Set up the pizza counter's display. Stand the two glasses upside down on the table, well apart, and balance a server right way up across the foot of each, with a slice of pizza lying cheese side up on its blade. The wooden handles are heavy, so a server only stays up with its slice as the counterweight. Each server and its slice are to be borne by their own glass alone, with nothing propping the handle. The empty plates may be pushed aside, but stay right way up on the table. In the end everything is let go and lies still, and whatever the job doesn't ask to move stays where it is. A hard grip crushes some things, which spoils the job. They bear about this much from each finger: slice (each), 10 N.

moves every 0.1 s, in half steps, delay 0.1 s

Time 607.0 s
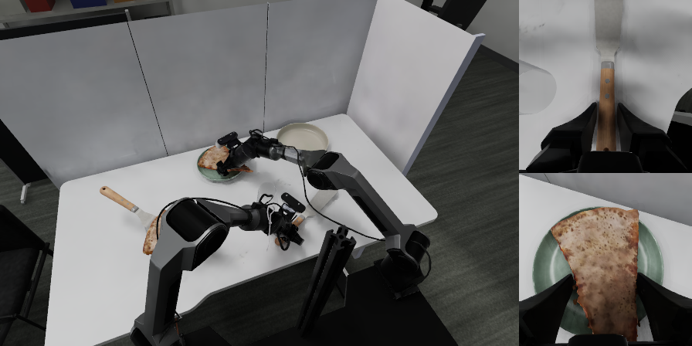C548 R463702440453579540571506571087 L521701369534588534572499431025

R499498502500500500495 L500500500500500500494
R498498499500500500507 L500500500500500500494
L500500500500500500495
L500500500500500500495
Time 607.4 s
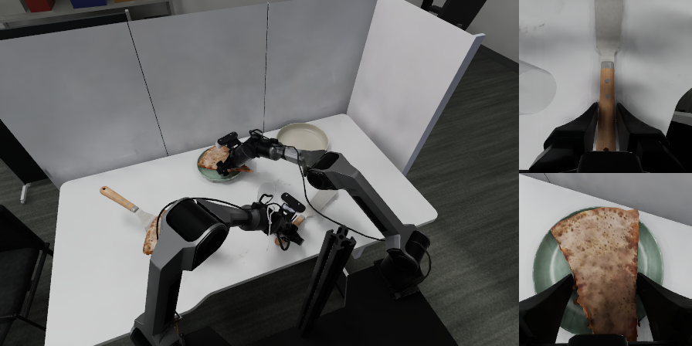C548 R463702440453579540570506571087 L521701369534588534572499431023

L500500500500500500507
hold
hold
hold
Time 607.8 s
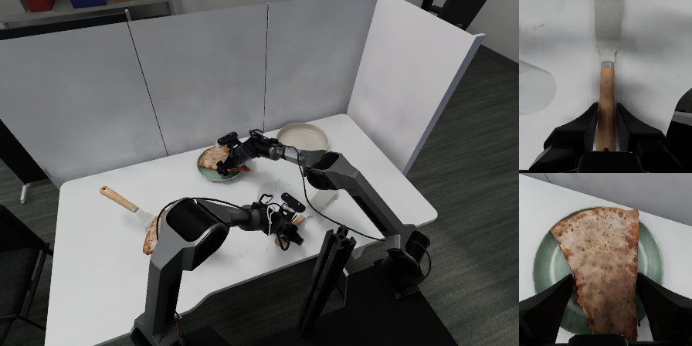C548 R463702440453579540570506571087 L521701369534588534572499431023

R501474503 L501488498
R505450503 L501474498500502500500
R501432503 L499460497
R495414504504500505500 L502448501
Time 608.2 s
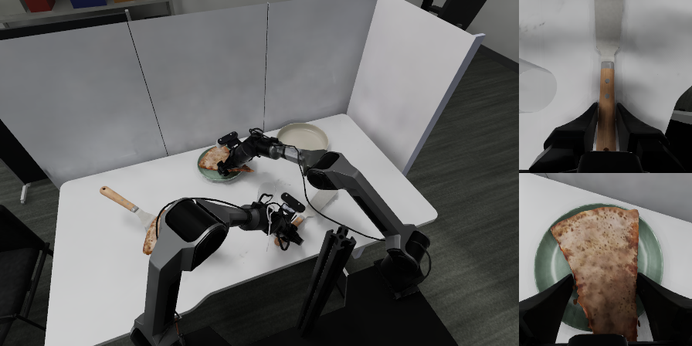C548 R464702439456581538571506570087 L521700369533588533572499431023

R487418508509500508500 L507448505
R484428513511500512500 L509454508
R484444513511498512500 L510458510503498495500
R485454511510498510500 L510460510503498495500
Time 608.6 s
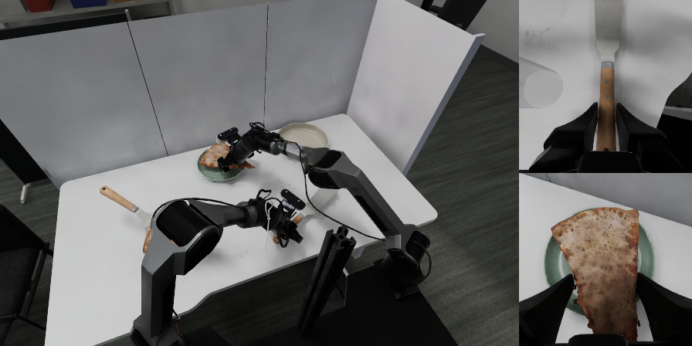C548 R465697438457582537572506570087 L520695368532589532572499430023

R485456511510498510500 L510460510503498495500
R484454513510498510500 L510464510503498495500
R485458511509498508500 L510472510505498493500
R486468510507498507500 L512476508505498493500
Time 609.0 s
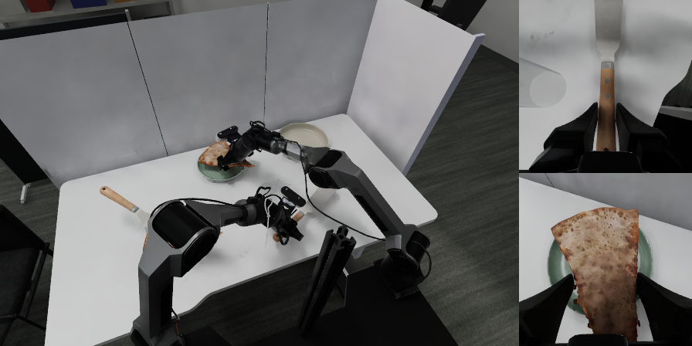C548 R464694439456581538572506570087 L520693368532589532572499430023

R492482504505498506500 L512478508505500496500
R496496502 L512478508503500495500
L512480508503500495500
R502510497 L512482508505500496500
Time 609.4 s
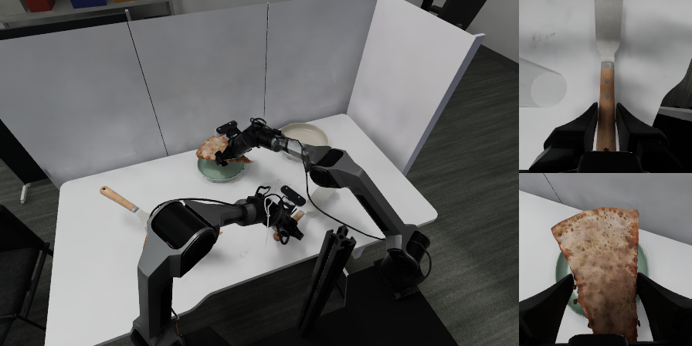C548 R463690440452578541571507570087 L520692368533589533572499431023

R502510497 L508488506
R504508498 L506494502
R501504498 L504496501
hold
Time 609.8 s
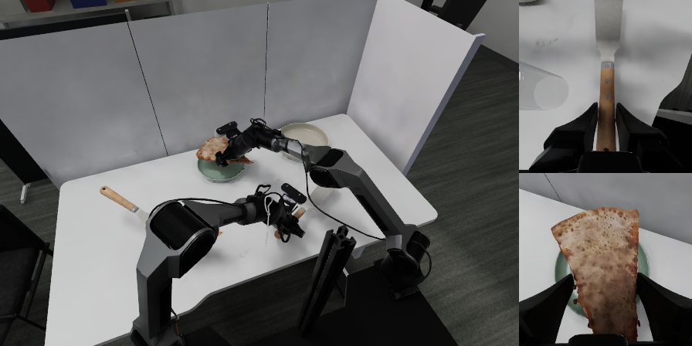C548 R463691440453578540571506570087 L521690369533588534573499431023

hold
hold
hold
R527486504499496494500 L491478506
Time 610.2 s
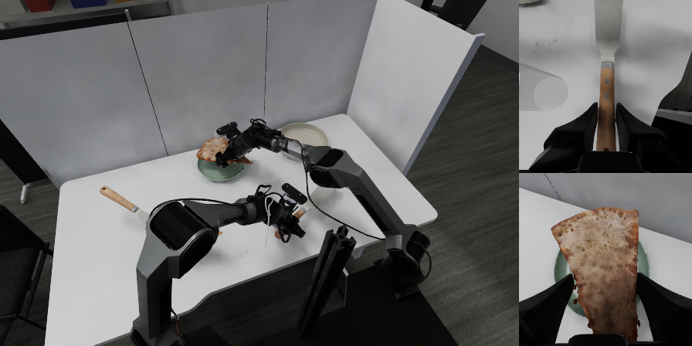C548 R463691440453578540571506570087 L521690369534588534572499431023

R553472504498490489500 L482456512501502503500
R573460506497486483500 L473440518
R586452508495484482500 L452442521497500508500
R589454500494480484500 L434448523493498510500
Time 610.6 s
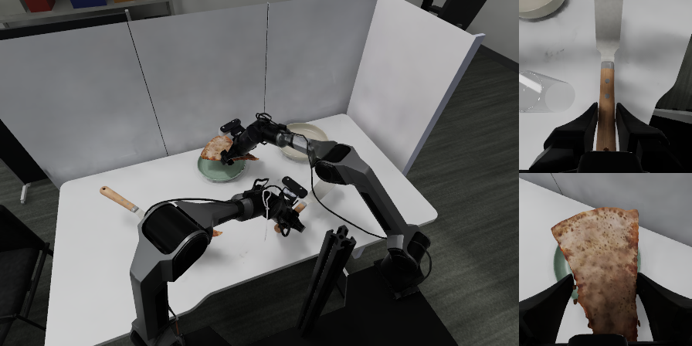C548 R468688439454581537567504574087 L521684370534587535571501429023

R577466494493482486500 L434462518492498512500
R571470485493480488500 L428472514489500512500
R570472480493480488500 L420478511488500514500
R569472477492478490500 L417480509487502513500
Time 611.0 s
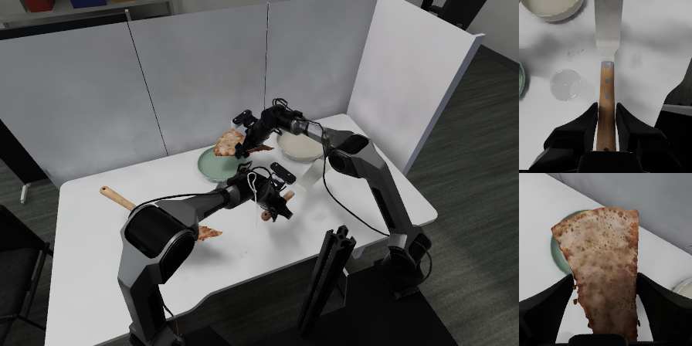C548 R481680438456585530558501581087 L510675375529590534571504430023

R570468475494478491500 L413480504485504511500
R572468472493476493500 L411480500483504510500
R570470468492476494500 L413482496483506510500
R569468462493476495500 L413482489482508509500
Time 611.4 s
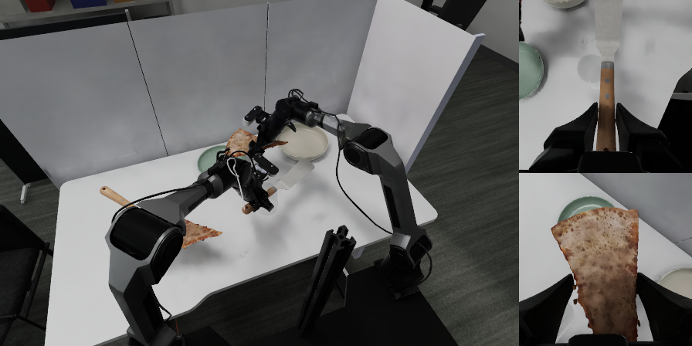C548 R492674434456587523547501588087 L496671377523593528570504429023

R567468459492474497500 L413480482480508508500
R563470458492476497500 L419480476478510507500
R564474452493472500500 L449488479483506503500
R567476444492470502500 L474496485488504499500
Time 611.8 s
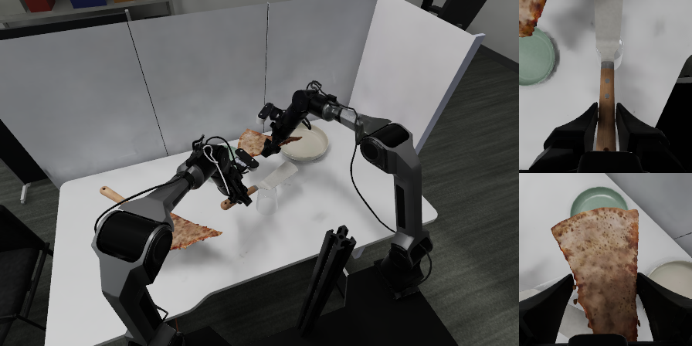C548 R500668429454587516536502593087 L484667376519596521568502427023

R557482449492474502500 L493502488492502497500
R554492445492474504500 L498504492494502498500
R551502443494474505500 L498504492
R548508443494474505500 L498504492
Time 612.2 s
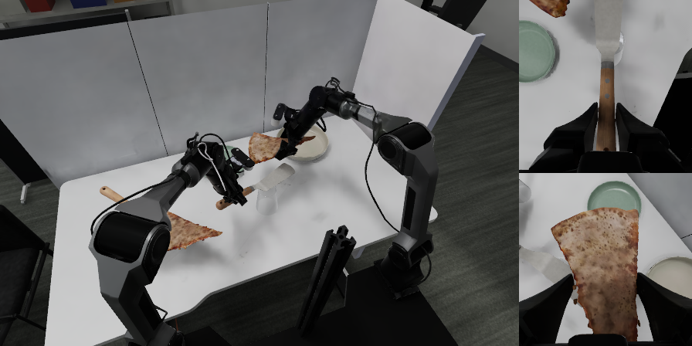C548 R511664420450586507521505598087 L481666375519597518567501425023

R540510452494478505500 L499504494
R530512460494482505500 L499504497
R525512464494486505500
R521512469495490504500
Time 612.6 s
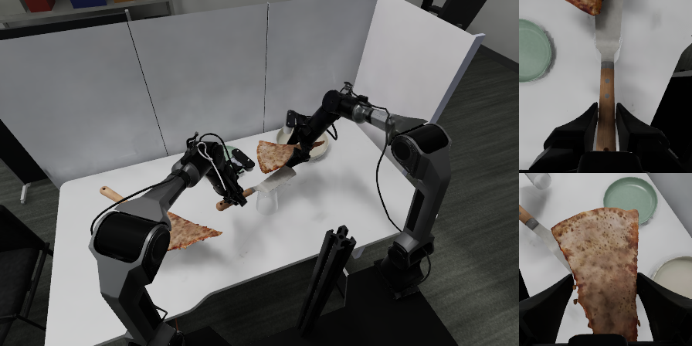C548 R517665413447585500509505599087 L481666374520597516566499425023

R517510475495492504500
R514510480496494502500
R512508482495494504500
R512508482495496504500
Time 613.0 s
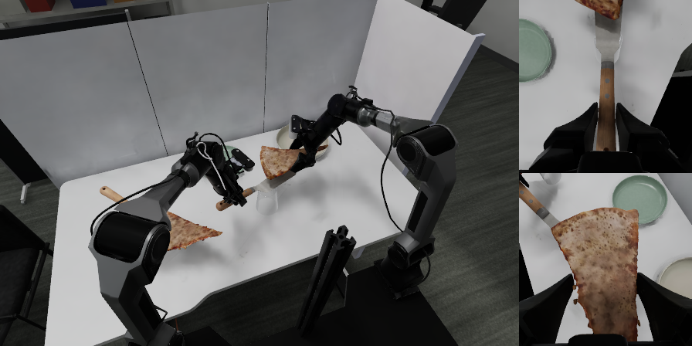C548 R519666410446584497504506600087 L481666374520597516566499425023

R514508483495496504500
R509506487
R506504492
R503502495
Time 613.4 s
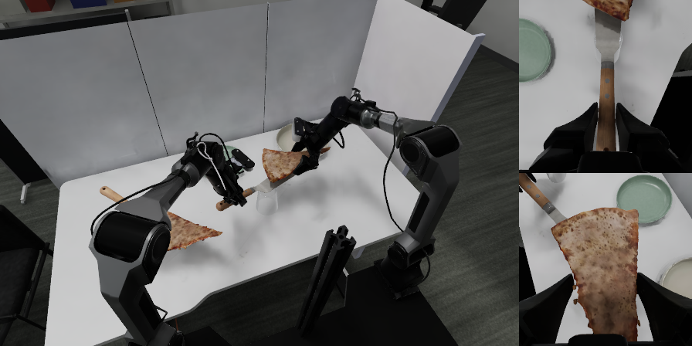C548 R521667408444583496502506600087 L481666374520597516566499425023

R503502495
R503502495
R502504494
R502502494
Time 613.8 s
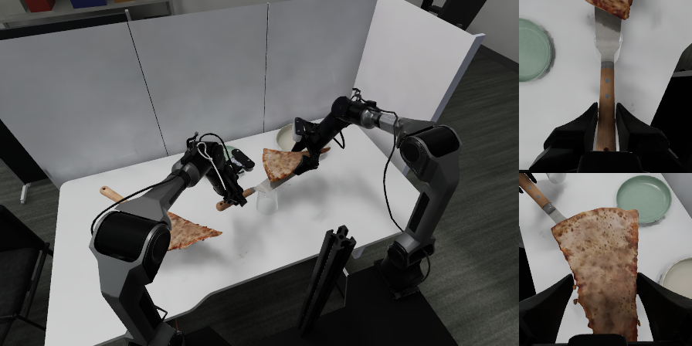C548 R521667408444583496502507600087 L481666374520597516566499425023

R501502496
hold
hold
hold
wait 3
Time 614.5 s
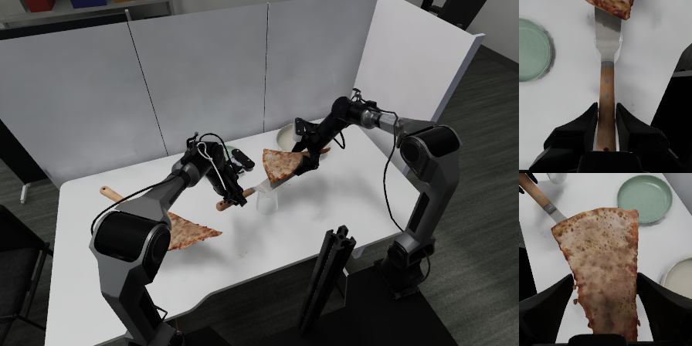C548 R521667407444583495502507600087 L481666374520597516566499425023

hold
R503516499 L498508496
R506530499503500499500 L496518495501498498500
R503538499 L496522495
R499538502 L496522495
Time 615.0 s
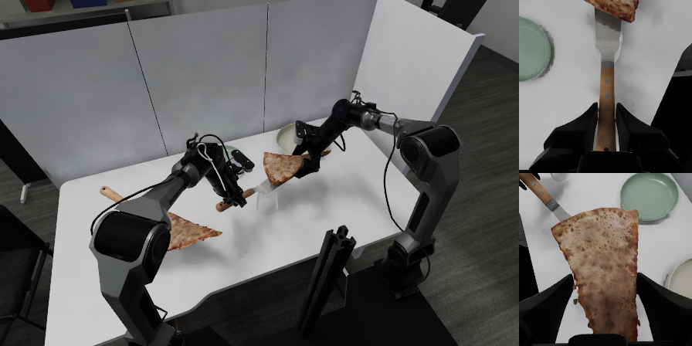C548 R522670406444583493501509600087 L481668374520597515566498425023

R495532504503500502500 L498514496
R494522505 L499508497
R494520505 L501504498
R495520507
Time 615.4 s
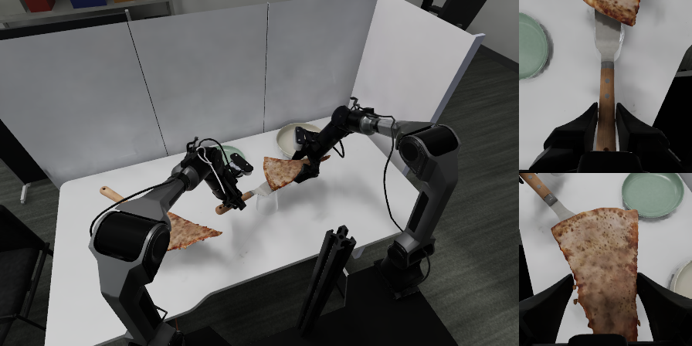C548 R522674405443582494500508600087 L480670374520597516567498425023

R497522505
R497520505
R497520505
R497520505
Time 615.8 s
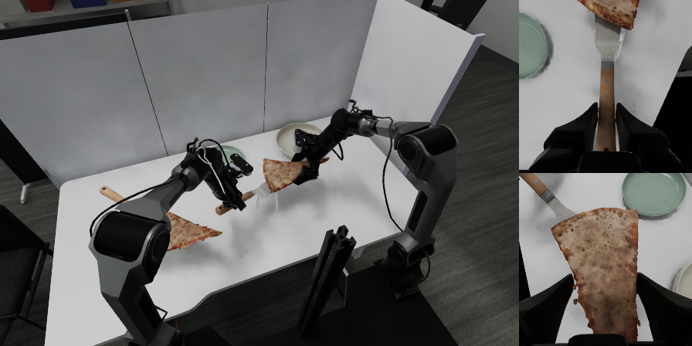C548 R522676405443582494500508600087 L480670374520597516567498426023

R497518505
R498514503
R498510503
R498506503
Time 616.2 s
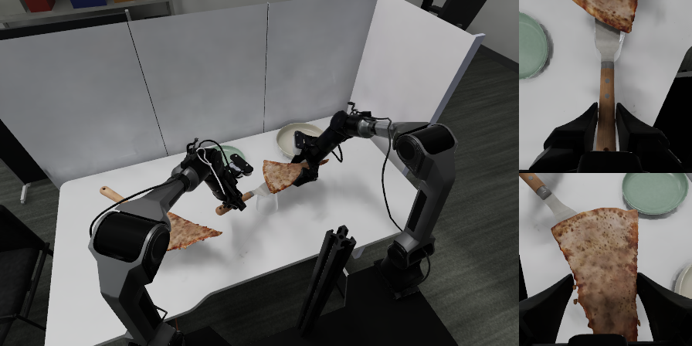C548 R521678405443582494501508600087 L480670374520597516567498426023

R498506506
R498506506501500498514
R498504503501500498514
R498502503501500498508
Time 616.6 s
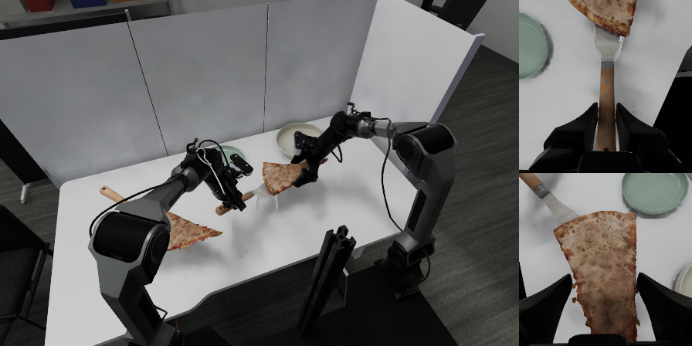C548 R521678406443582494501508600092 L480670374520597516567498426023

R499502504
hold
hold
hold
